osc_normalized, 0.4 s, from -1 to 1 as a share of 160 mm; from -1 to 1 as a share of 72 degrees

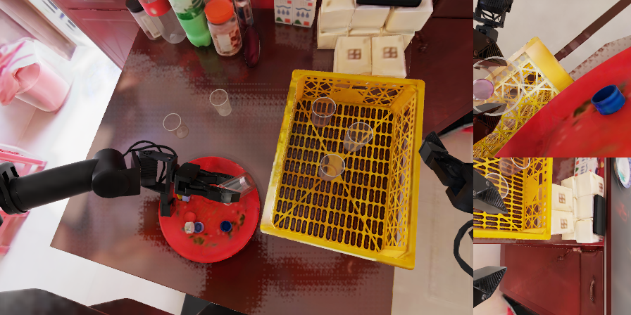R 418 -443 241, 79 0 -62, 0 -100 0, 70. L 264 -45 105, 0 -99 -16, 63 13 -76, 48. Camera 189 -183 722, 25 25 -94, 23 -95 -19

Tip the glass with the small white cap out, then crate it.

[0.000, 0.000, 0.000, 0.000, 0.000, 0.000, -0.36, -0.032, 0.027, 0.140, 0.003, -0.290, -0.047, 0.53]
